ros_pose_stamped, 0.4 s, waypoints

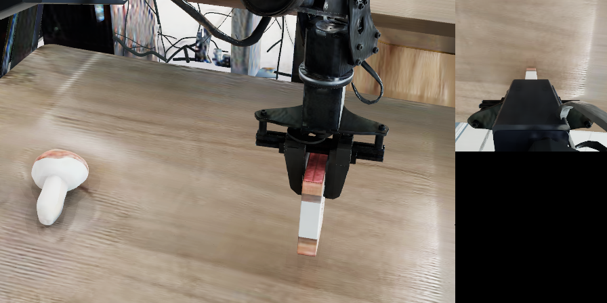R 338 -130 90, -1 0 -100, 12 -99 0, 15. Camera -124 -221 435, 78 28 -56, 34 -94 0
pose: {position: {x: 0.3385, y: -0.1296, z: 0.0901}, orientation: {x: -0.998, y: -0.059, z: 0.003, w: 0.001}}
gripper: {position: 0.0154}

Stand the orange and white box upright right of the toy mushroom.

pose: {position: {x: 0.3742, y: -0.0015, z: 0.0957}, orientation: {x: -0.998, y: -0.057, z: 0.003, w: -0.002}}
gripper: {position: 0.0000}
